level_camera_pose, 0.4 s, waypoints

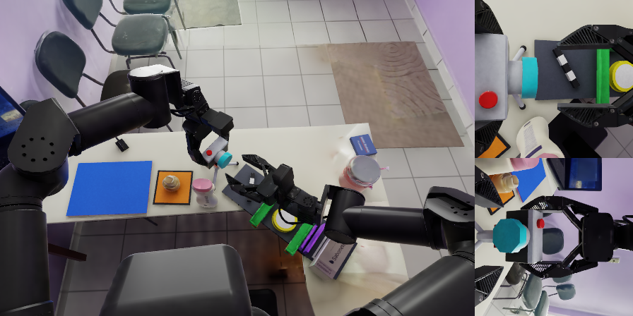R -7 774 358, -75 26 61, 63 0 78, 73. L -68 788 406, 25 95 -21, -64 0 -77, 90. Camera 919, 0 89 45, 100 0 0
R498693340425526561563500578073 L483697352525595479436500423090

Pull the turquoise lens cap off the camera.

R498693340425526561563500578074 L483698352526594479437500422049
